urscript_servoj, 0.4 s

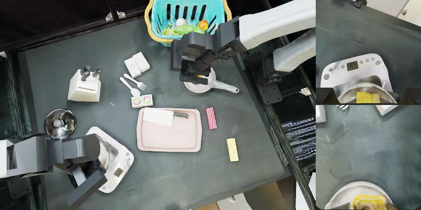R joints -19 83 41 -29 -1 -1, 95 -230 25, 12 30 -95, 93 -37 0, 67. L joints -13 83 52 -43 25 55, -87 200 75, -46 -17 -87, -37 93 2, 36. Camera -116 -4 723, 21 -8 -97, -34 -94 0
servoj([-0.3277, 1.4539, 0.7214, -0.5106, -0.0094, -0.0173]) # right
rq_move(25) # right
servoj([-0.2354, 1.4466, 0.9070, -0.7515, 0.4388, 0.9524]) # left
rq_move(132) # left

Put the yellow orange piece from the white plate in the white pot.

servoj([-0.3282, 1.4738, 0.7182, -0.5025, -0.0092, -0.0245]) # right
rq_move(26) # right
servoj([-0.2364, 1.4490, 0.8968, -0.7262, 0.4391, 0.9471]) # left
rq_move(169) # left
